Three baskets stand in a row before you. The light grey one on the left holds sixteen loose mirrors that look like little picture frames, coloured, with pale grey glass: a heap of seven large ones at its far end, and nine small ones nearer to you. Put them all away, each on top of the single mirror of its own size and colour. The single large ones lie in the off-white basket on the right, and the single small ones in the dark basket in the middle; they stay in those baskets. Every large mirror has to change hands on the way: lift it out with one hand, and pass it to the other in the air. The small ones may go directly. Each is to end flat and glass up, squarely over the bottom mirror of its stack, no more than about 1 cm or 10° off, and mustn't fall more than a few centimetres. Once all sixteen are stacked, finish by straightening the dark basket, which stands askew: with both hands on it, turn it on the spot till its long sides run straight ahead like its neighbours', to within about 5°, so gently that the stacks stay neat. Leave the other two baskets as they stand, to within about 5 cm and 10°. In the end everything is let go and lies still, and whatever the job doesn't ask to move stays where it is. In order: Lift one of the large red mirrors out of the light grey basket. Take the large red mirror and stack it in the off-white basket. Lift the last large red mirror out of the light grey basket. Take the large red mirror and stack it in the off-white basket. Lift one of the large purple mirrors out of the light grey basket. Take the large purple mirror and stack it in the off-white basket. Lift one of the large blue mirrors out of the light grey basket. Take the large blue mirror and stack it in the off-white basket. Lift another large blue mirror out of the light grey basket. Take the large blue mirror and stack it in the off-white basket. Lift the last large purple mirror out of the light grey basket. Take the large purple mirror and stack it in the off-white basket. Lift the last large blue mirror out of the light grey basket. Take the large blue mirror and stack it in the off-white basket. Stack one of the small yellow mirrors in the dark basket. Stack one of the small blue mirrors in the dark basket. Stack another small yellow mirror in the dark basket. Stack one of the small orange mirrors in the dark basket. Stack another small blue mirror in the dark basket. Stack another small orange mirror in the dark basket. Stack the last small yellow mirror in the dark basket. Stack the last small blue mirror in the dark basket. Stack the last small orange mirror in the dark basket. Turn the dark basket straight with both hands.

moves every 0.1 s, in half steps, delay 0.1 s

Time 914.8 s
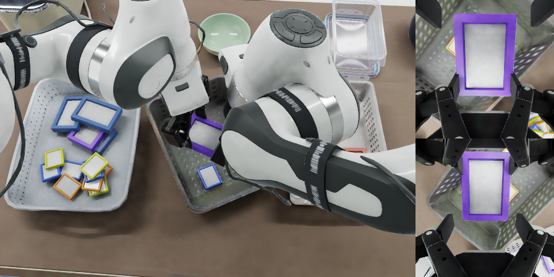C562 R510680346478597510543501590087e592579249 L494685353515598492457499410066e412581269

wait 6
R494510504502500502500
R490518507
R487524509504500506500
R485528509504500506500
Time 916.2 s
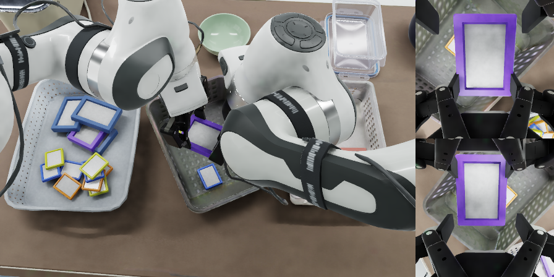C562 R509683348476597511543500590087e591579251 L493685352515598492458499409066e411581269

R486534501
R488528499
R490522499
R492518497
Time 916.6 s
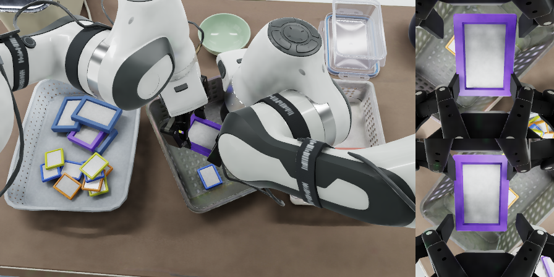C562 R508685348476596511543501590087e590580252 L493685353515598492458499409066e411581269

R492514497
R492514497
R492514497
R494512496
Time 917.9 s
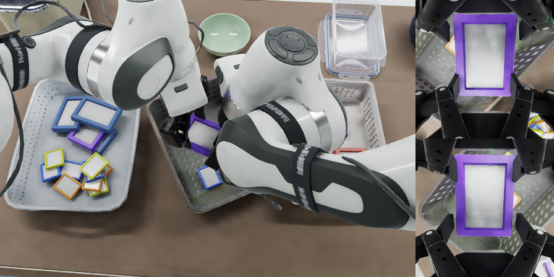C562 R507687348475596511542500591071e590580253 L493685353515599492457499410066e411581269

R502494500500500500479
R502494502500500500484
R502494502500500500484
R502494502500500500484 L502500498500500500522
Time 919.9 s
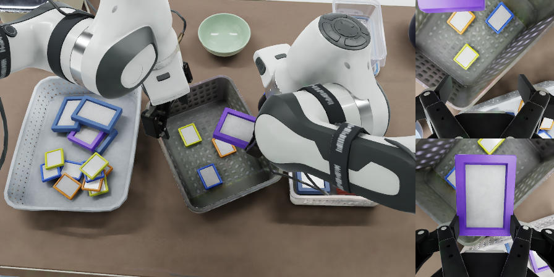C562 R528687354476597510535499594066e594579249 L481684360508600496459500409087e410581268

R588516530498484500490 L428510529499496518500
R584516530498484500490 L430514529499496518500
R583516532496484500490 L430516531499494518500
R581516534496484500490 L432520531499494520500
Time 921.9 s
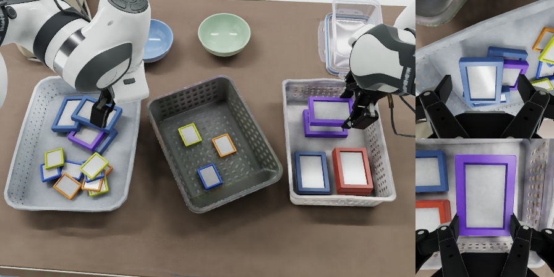C562 R577703375478598501505500600066e599583268 L444701375472596500466490407087e411584280

R501542516 L487526513
R499540518 L489526513
R499540518502498504490 L489526513
R499540516 L489526513
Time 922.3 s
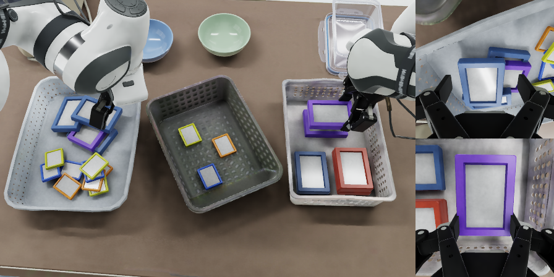C562 R577706375478598500504501600066e599584270 L443703376472596500466490407087e411584280

R499536514 L491522513
R501530512 L491518513
R499524512 L493516513
R499522510 L493514513
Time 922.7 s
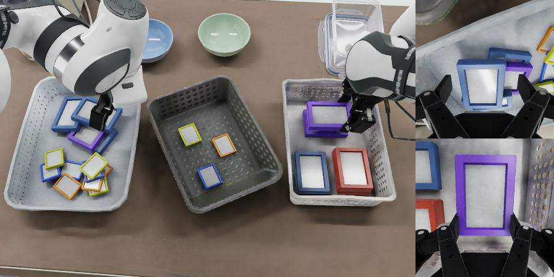C562 R578708376478598500503500600066e599584271 L442704376472596500466490406087e412585281

R499520510 L495512510
R499520510 L499510508
R499520510 L500504506
R498516506 L502498506
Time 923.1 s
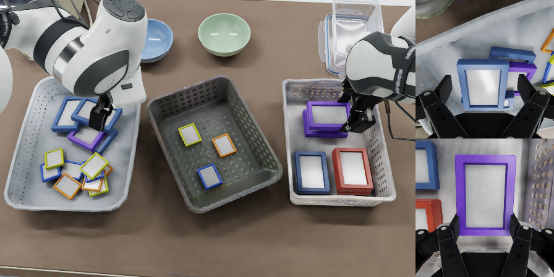C562 R578709376477597501503500600066e599585272 L441707377471596500467490406087e412585282

R496508504 L502494506
R496500504 L502494504
R496494504
R498494502
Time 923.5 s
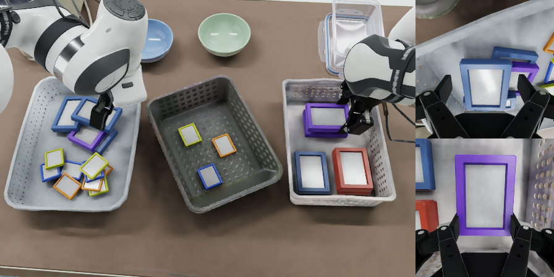C562 R577711377477597501503500600066e599585274 L442706378472596501467491406087e412585283

R500496500
hold
hold
hold
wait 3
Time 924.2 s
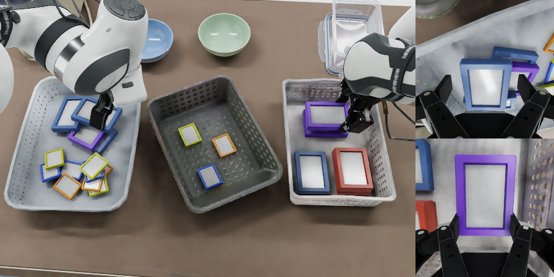C562 R577710377477597501503499600066e599585274 L442706377471596500467491406087e412585283

hold
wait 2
R500506496 L500508500
R500512498 L498514500
R500518498500498498490 L496520500
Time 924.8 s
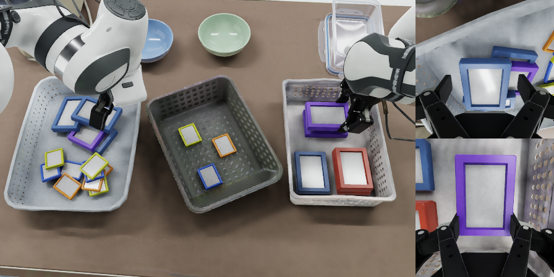C562 R577710377476597501503500600066e599586274 L441706377471596500467490406087e412585283

R500522498 L494522500
R500526498 L494524500
R500528500 L494524502
R500524502 L494520504
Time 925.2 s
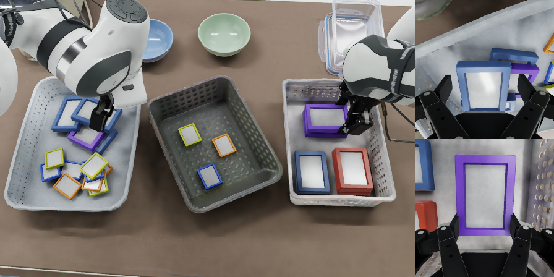C562 R577713376477597500503501600066e599586275 L441709377470595499467488406087e412586284

R500518504 L496516504
R500512504 L496512504506500498500
R500510506 L498508504506500498500
R500508504 L498508504506500498500
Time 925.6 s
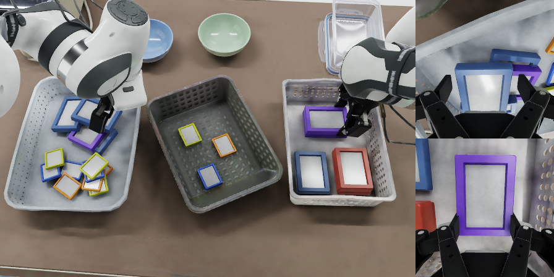C562 R577714377477597500503501600066e599586276 L440710377469595499467488406087e413586285

R500506500 L498508502506500498500
R500504498 L498508500
R500504496 L496504498
R502504496 L496500498
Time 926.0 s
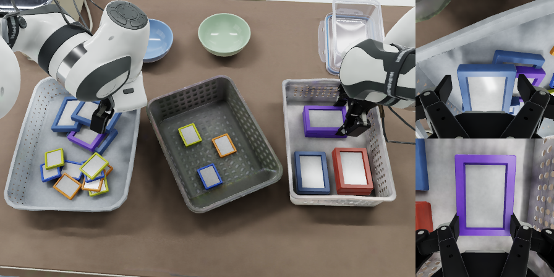C562 R577714377477597501502500600066e598587276 L441711377470595501467490406087e413586285

R502504496 L498496498
R502502496 L498494498
R502502496 L500494498
R502502496 L500494498
R502502496 L500494498
R502502496 L500494498
R502502496 L500494498
R502502496 L500496496
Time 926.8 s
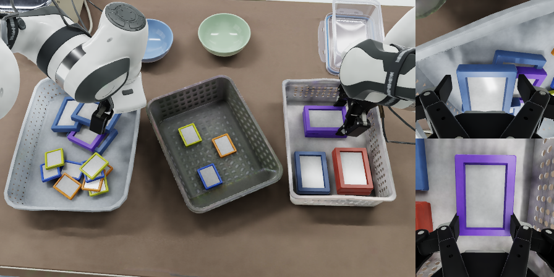C562 R577714377477597501502500600066e598587276 L440711378471596501467491406087e412586285

R502502496 L500498496
R502502496 L500500496
R502502496
R502502496
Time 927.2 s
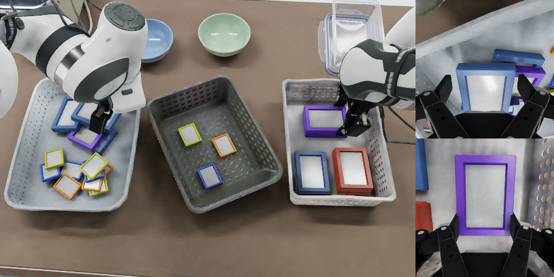C562 R577714377477597501502500600066e598587276 L440711377471596501467491406087e412586284

R502502496
R502502496
R502502496500500500514 L500500500500500500463
R502502496500500500511 L500500500500500500463
R502502496500500500511 L500500500500500500463
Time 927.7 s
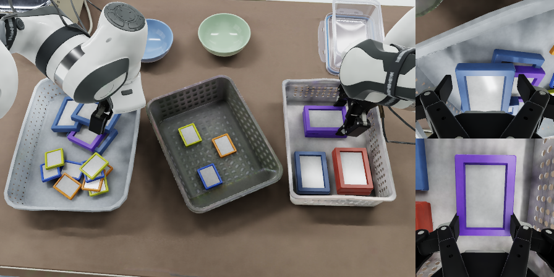C562 R577715377477597501502500600073e598587276 L440711377470596501467491406072e412586284

R500500496 L500500500500500500479
R498494500 L500500500498500500484
R498490504 L500500500498500500484
R498490504 L500500500498500500484
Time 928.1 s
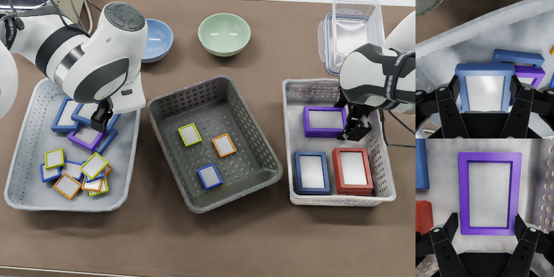C562 R578716376477597501502500600077e598587276 L440711377470596501467491406066e412586284

R498490504
R498490504
R498490504
R498492504
R498494500
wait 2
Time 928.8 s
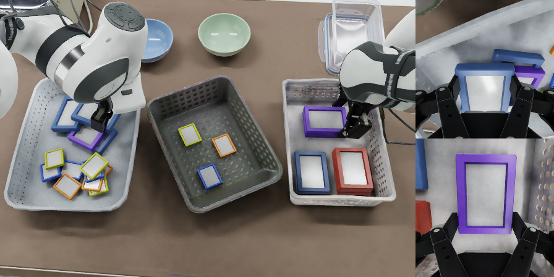C562 R578715377477597502502499600077e599586276 L440711377470596501467491406066e412586284

R498500496
hold
hold
L504500502
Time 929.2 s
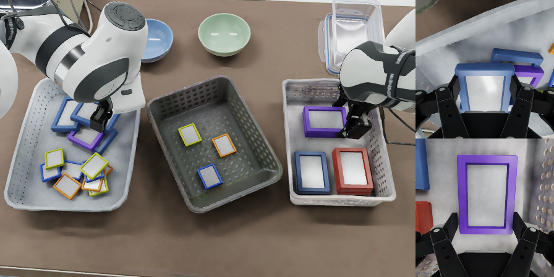C562 R577715377477597501502499600077e599586276 L440711377470595501467490406066e412586284

L504500502
L504500502
R500494500 L506478502500498498490
R500486500 L508454501
R500478500 L510446499500482498490
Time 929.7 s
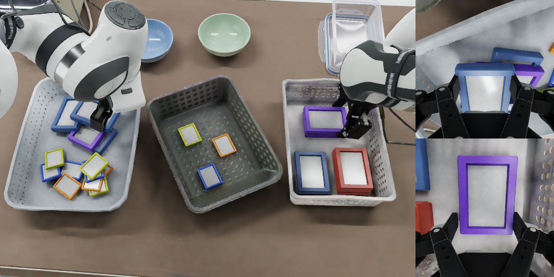C562 R577714377477597501502500600077e599586275 L440709378470595501468490406066e412586284

R502470500 L512444493502466496490
R502464500 L515450489502454496490
R504460498 L515456489504448496490
R502456498498504498500 L517462487504446496490
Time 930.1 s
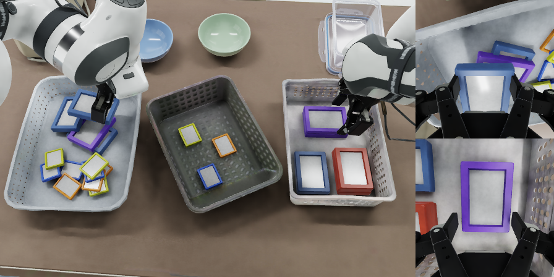C562 R576709377476597501501500600077e599585273 L441701378471596495484490402066e412585283

R502454496498508498500 L519464489504444496490
R500452494500510498500 L523466486504442496490
R497452492500510496500 L523468486504442498490
R491452489500510496500 L525470486504442498490
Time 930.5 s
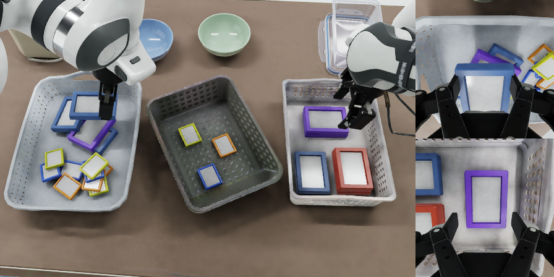C562 R575702377475597501504500600077e599584269 L443696377474596489510492401066e412585283

R485454487500510496500 L527472486502442498490
R479458483500510494500 L531474486502442498490
R475464482500510494500 L533478486502444498490
R472470480500510494500 L535482485504444500490
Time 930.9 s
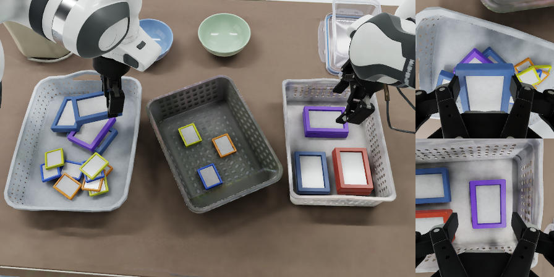C562 R571695375474596502509500600077e599582265 L446692375479596484536492407066e412585283

R472476476500510494500 L537484485504442500490
R472482474499510492500 L537488485504442500490
R470486470499510492500 L537488483502442500490
R470490468499510492500 L537490483502442500490
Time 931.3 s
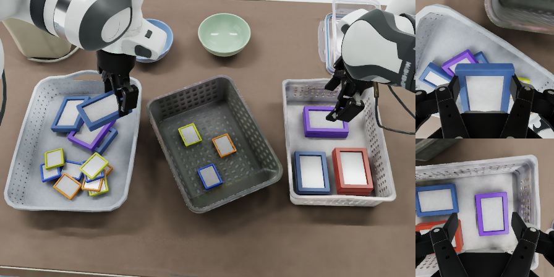C562 R564690373473596503513501599077e598581261 L451689373484597481559494420066e412585283

R470494466501510492500 L537492483502442500490
R471498466501510492510 L537494483502442500490
R471500466501510492510 L537496481502442500490
R472500468503510492510 L537496481502442500490
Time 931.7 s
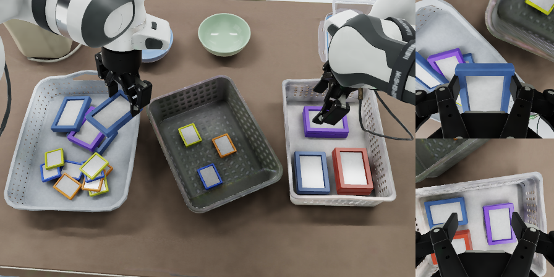C562 R557688369473596502517502598086e597580258 L456688371489597478578494438066e412585283

R470500470503510492500 L537496481502442500490
R470500472505510492500 L537496481504442500490
R470502474505512492500 L537494481504442500490
R470502476505512492500 L537494481506442500490
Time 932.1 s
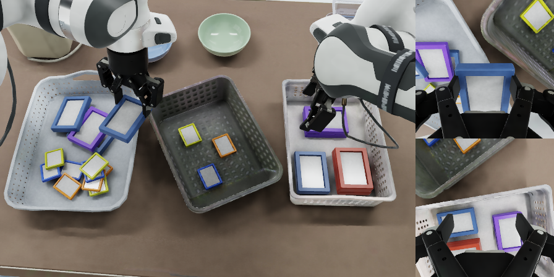C562 R549686365473596502521503598087e596580256 L461688368495597476592495461066e413585283

R470502476505512492500 L537496481506440500490
R470502478507510491500 L535498481506440500490
R470500478507510491500 L533500480506440500490
R472500478507510491500 L532500478506442500490
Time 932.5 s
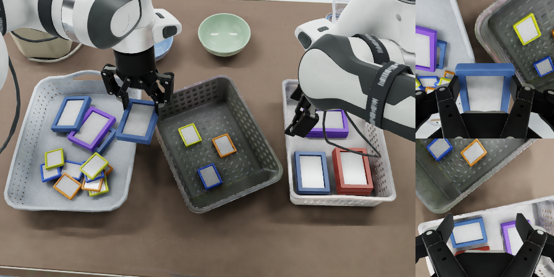C562 R542685362474596503525504597087e596579254 L466687367500597476599496487066e413585281

R472500478507512491500 L532500476508442501490
R472500478507512491500 L532500474506440502490
R470500478507512491500 L532500474506440500490
R470500478507510491500 L532500474506440500490
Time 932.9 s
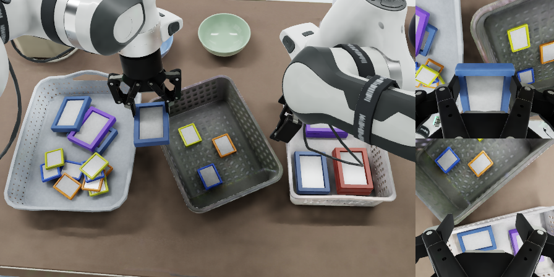C562 R534684358474597504530504595087e595579252 L471686365505597478599498514066e413584279

R471500480508510493500 L530500474506440500490
R471500480508510493500 L530500474506440500490
R471500482508512493500 L532500474506442500490
R471500482508512493500 L532500474506442500490
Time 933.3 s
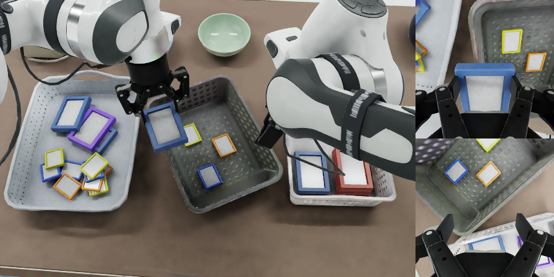C562 R527682354475597505534504594087e594579250 L476686363509598481592499539066e412583277

R469500482508512493500 L532500472504440500490
R469500482508510493500 L530500472504440500490
R469498484510510493500 L528498474504440500490
R467496484510510493500 L528498474504440500490
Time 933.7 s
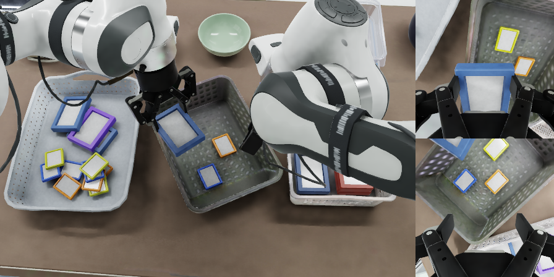C562 R520681350475597505538505593087e593579249 L481686360512598485578500562066e412583274

R467496486510512493500 L530498474504440500490
R467496486508510493500 L530498474504440500490
R469496490508508495500 L528498476504442500490
R480496499508506495500 L519500479502456498490
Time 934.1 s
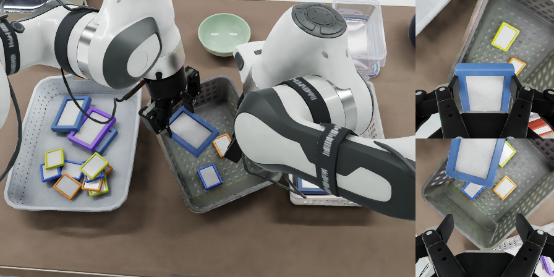C562 R514681346476597506541504591087e592579248 L486685358514598489559501581066e412582272

R486496507508504495500 L517500481502468498490
R493496511508504495500 L517500483502478498490
R495498510508502495500 L519500483504482498490
R495500510508502495500 L521500482504484498490
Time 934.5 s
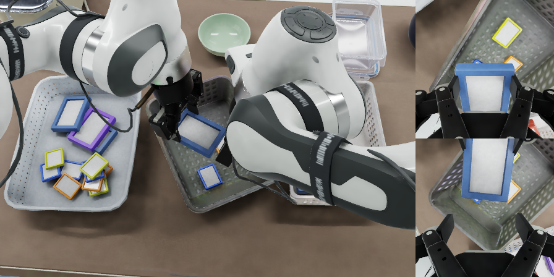C562 R511680345476597507542504591087e592579248 L489685356514598490550502586066e412582271

R495500510508502495500 L519500483504484498490
R495500510508502495500 L517500485504484498490
R495500510508502495500 L515500485504486498490
R495500510508502495500 L511500487504488498490
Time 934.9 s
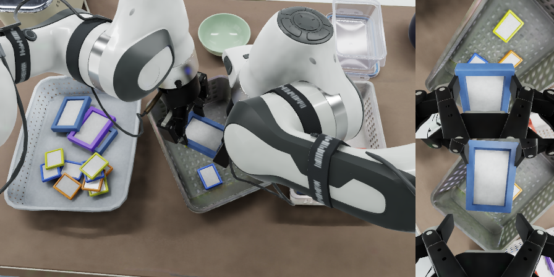C562 R510680344476597507542504591087e592579248 L492685354515598491547501588066e412582271

R497502512508502495500 L507500489504488498490
R499502514508502495500 L504500494504490498490
R501502514508502495500 L500500494504490498490
R503502516508502495500 L500500496504492498490
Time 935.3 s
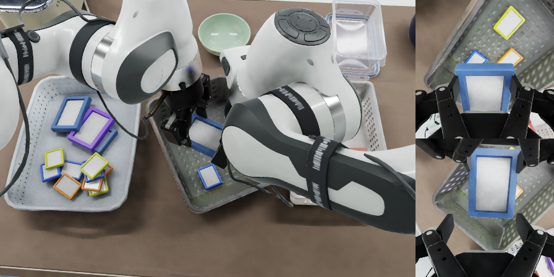C562 R510680344477597507542504591087e592579248 L493685354515598491546501589066e412582271

R501502516508502495500 L500500496504492498490
R501502512506502498500 L500500496504492498490
R499504508 L498502494502492498490
R498504504 L497500492
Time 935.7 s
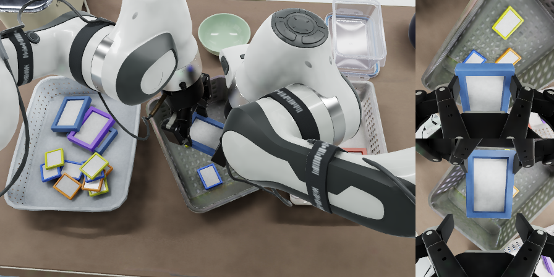C562 R510679346478597510543500590087e592579248 L493685354515599492544500590066e412582270

R500506502 L497500492
R500506502 L500498496
R500506500
R500506500
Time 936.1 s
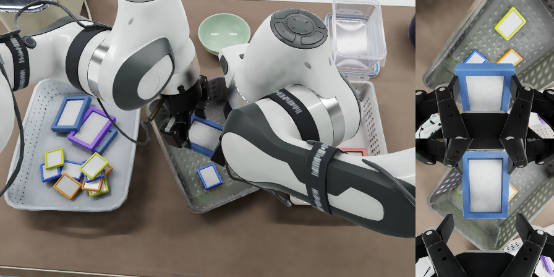C562 R510679346478597511543500590087e592579248 L493685353516598493542500591066e411581269

R500506500
hold
hold
hold
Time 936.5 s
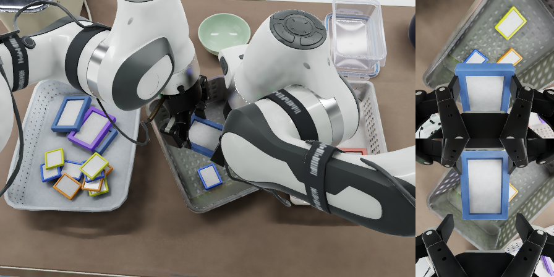C562 R510680346478597510543500590087e591579248 L493685353516598493542500591066e411581269

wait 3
R494506504
R488512507502500502500
R485516509
R486518507
R488520505
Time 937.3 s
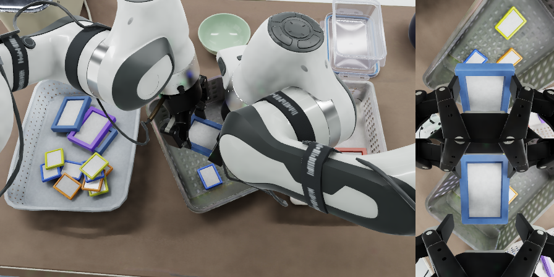C562 R508681347477597511543499590087e591579250 L493685353516598493542500591066e411581269

R490518505
R492518505500498502500
R492518505
R494514502
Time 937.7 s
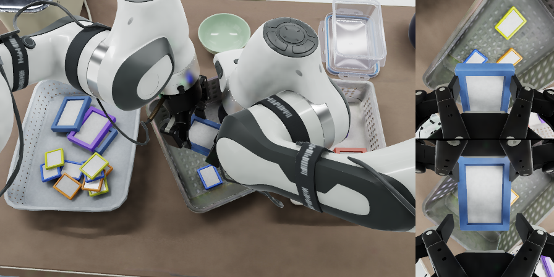C562 R507684348477597512543499590087e590580252 L493685353516598493542500591066e411581269

R496510500
R496506498
hold
hold
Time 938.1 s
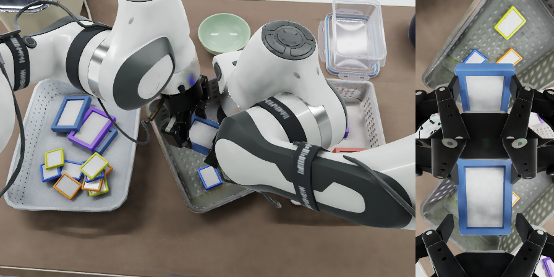C562 R507685348477597511543500590087e590580253 L493685353516598493542500591066e412581269

hold
hold
hold
hold
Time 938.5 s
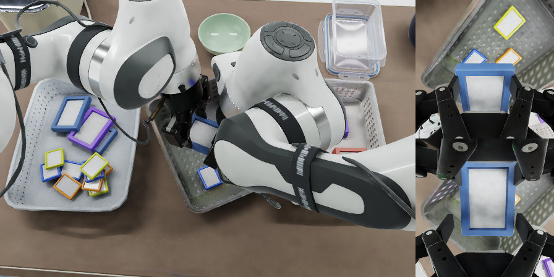C562 R506685347477597511542499591087e590580253 L493685353516598493542500591066e412581269

hold
hold
hold
hold
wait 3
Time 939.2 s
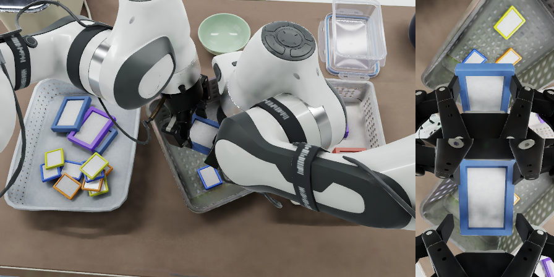C562 R507685348477597511542499591087e590580253 L493685353516598493542500591066e412581269

hold
R500500500500502500463
R500502500500502500463
R500502500500502500464
R500502500500502500479
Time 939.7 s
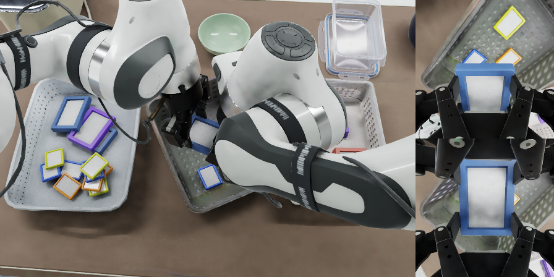C562 R507685348477597512542499591066e590580253 L493685353516598492542500591066e412581269

R498502498500500500485
R500502498500500500485
R500502498500500500485 L500498500502500500521
L500498500502500500521
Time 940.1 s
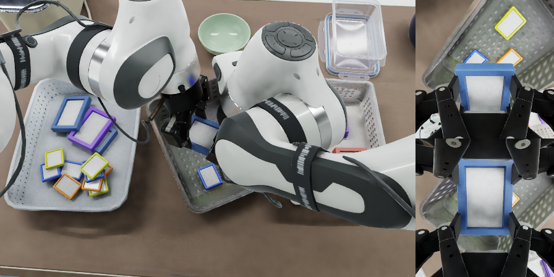C562 R507685348477597512542499591066e590580253 L493685353516598492542500591066e412581269

L500498500502500500521
L500498500502500500514
hold
R498496502
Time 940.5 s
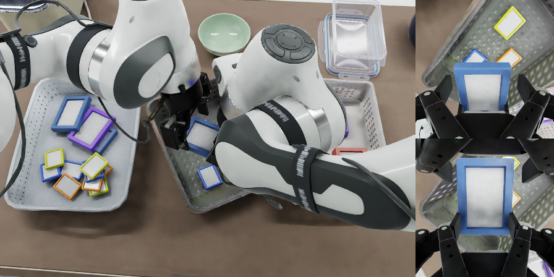C562 R507686347477597511542499591066e590580252 L493685353516598492542500591087e412581269

R498496502
R498496502
R522496492 L478492508
R545498483 L459482515
R563498479498512500490 L432482525502498502500
R575496477498522500490 L410484529500496504500
R573492477498526500490 L405490523500494506500
